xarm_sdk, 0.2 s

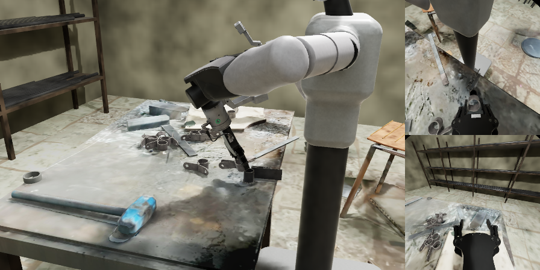R 470 -323 242, 94 25 -24, 26 -96 1, 70. L 234 213 68, -36 -27 -89, -60 80 0, 37. Camera 37 1234 565, 27 -89 -37, -96 -29 -1
right.set_servo_cartesian([469.9, -323.4, 242.1, 177.9, -76.3, 17.3])
right.set_gripper_position(850)
left.set_servo_cartesian([233.7, 213.4, 68.1, -179.8, -26.6, -143.1])
left.set_gripper_position(451)

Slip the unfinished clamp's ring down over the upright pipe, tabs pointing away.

left.set_servo_cartesian([224.0, 207.3, 64.4, -180.0, -26.6, -143.1])
left.set_gripper_position(0)
